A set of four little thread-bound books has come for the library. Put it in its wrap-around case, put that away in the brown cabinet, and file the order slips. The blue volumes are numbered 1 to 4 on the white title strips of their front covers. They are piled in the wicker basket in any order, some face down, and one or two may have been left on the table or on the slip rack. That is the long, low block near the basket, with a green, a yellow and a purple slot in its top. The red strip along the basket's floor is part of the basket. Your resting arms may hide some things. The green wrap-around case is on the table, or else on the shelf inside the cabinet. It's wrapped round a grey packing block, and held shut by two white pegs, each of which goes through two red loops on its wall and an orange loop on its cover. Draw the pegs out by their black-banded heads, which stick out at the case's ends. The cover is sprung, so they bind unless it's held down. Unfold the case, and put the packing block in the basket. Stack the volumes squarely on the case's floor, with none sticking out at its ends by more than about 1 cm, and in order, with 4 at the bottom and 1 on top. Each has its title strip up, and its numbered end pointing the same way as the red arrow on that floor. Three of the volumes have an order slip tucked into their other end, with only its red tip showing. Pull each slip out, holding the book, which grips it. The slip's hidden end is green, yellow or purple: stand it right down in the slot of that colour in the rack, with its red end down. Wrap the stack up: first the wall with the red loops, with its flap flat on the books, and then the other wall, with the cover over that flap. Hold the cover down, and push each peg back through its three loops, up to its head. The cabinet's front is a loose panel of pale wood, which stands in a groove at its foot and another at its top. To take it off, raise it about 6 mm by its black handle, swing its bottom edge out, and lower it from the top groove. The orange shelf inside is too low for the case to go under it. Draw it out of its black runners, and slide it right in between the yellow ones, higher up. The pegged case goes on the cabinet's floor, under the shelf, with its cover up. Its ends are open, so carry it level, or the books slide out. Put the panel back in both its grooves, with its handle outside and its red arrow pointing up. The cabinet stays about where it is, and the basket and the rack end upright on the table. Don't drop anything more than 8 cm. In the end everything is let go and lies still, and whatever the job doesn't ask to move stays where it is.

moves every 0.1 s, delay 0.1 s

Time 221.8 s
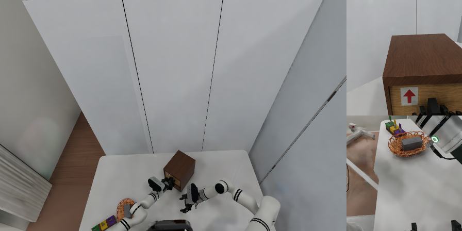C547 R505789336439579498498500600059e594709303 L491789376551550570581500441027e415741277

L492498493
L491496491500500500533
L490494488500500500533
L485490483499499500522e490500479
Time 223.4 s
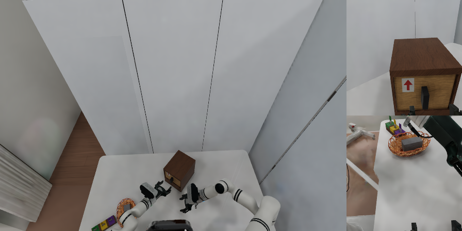C547 R505789336439579498498500600059e594709303 L483782365550550570581501441059e407740265

hold
hold
hold
hold
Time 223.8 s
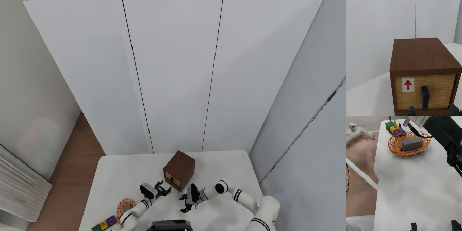C547 R505789336439579498498500600059e594709303 L483782365550550570581501441059e407740265

hold
hold
hold
hold
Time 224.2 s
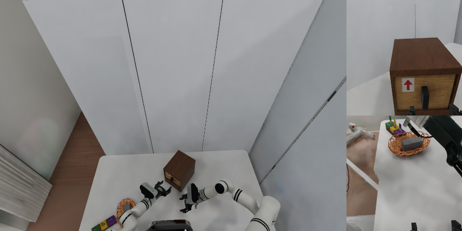C547 R505789336439579498498500600059e594709303 L483782365550550570581501441059e407740265

done
